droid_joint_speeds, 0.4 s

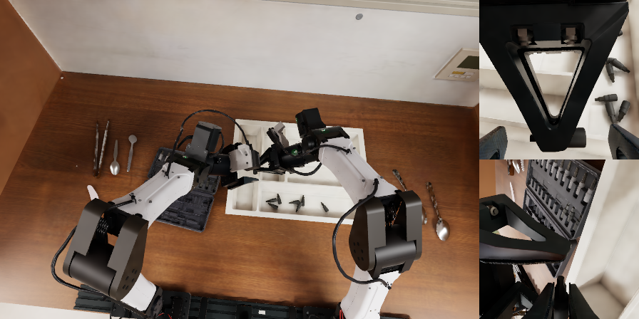R joints 17 119 91 -50 -54 6, 373 5 136, -12 82 -57, 20 -54 -82, 11. L joints -18 100 61 -11 43 49, 369 17 135, 24 -79 -56, -97 -21 -12, 68. Camera 58 35 845, 43 3 -90, 10 -99 2

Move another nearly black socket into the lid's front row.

[0.00, 0.00, 0.00, 0.00, 0.00, 0.00, 0.95, 0.00, 0.00, 0.00, 0.00, 0.00, 0.00, 0.43]
